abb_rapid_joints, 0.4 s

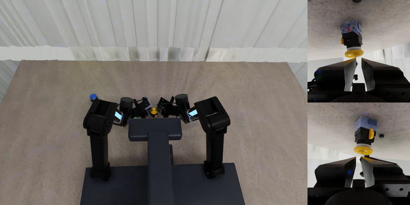R joints 18 116 47 30 -38 -33, 386 -11 85, 40 77 -49, -91 40 -11, 10. L joints -18 116 44 35 37 32, 386 28 81, 44 -76 -48, 89 44 12, 10. Camera -177 18 1023, 55 -1 -84, -2 -100 -1
T_ROB_R: MoveAbsJ [17.9,115.7,47.2,30.0,-38.0,-32.7], vmax, fine, tool0;
T_ROB_R: g_MoveTo 10.1;
T_ROB_L: MoveAbsJ [-18.4,116.1,43.8,35.0,37.4,32.4], vmax, fine, tool0;
T_ROB_L: g_MoveTo 10.1;

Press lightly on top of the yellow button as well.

T_ROB_R: MoveAbsJ [17.9,116.0,46.9,30.6,-38.0,-32.3], vmax, fine, tool0;
T_ROB_R: g_MoveTo 9.8;
T_ROB_L: MoveAbsJ [-18.5,115.4,44.3,32.4,36.3,32.5], vmax, fine, tool0;
T_ROB_L: g_MoveTo 10.0;
